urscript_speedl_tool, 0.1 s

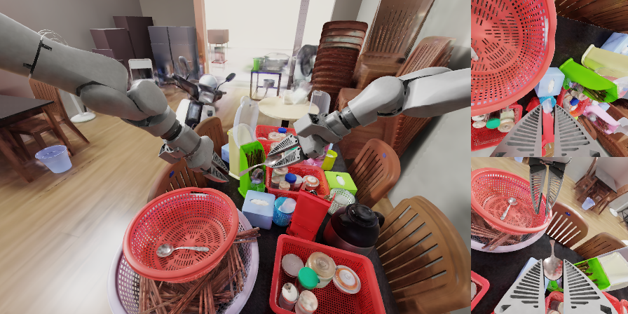R 132 385 517, -63 73 26, -13 -43 89, 35. L -34 419 475, 49 83 28, 5 -35 94, 21. Base. Camera 746, 0 58 81, 100 -1 0

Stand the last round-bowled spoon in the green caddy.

speedl(in_tool([-0.047, 0.019, -0.022, 0.16, -0.20, -0.21]), a=5) # right
rq_move(255) # right
speedl(in_tool([0.038, -0.038, 0.002, 0.09, 0.10, -0.05]), a=5) # left
rq_move(211) # left
set_base([0.000, 0.000, 0.00])
